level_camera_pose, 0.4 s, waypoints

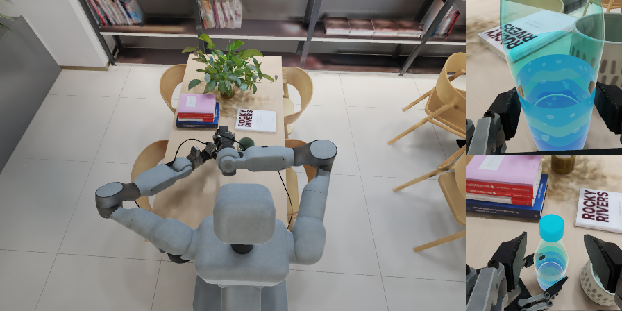R -64 1025 742, -8 57 82, 100 1 9, 57. L -60 1196 779, 68 37 63, 68 0 -74, 58. Camera 1271, -1 86 51, 100 2 0
R484756436492557582600501509057 L485799445568537563568500426058

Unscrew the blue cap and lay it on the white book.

R483763444492557582600500510045 L485799445568537563568500426017
